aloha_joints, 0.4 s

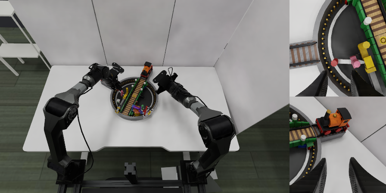R joints 19 100 -60 -42 0 12, 455 -144 175, 77 29 -57, 57 -71 41, 28. L joints -22 115 -93 -3 52 21, 441 116 126, 28 -19 -94, -65 -76 -4, 28. Camera -106 -36 939, 51 -2 -86, 1 -100 3
[-0.389, 2.010, -1.629, -0.056, 0.902, 0.370, 0.29, 0.329, 1.752, -1.044, -0.737, 0.007, 0.203, 0.29]

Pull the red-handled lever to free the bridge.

[-0.340, 2.075, -1.665, -0.152, 0.893, 0.506, 0.29, 0.319, 1.945, -1.453, 0.009, 0.419, -0.520, 0.29]
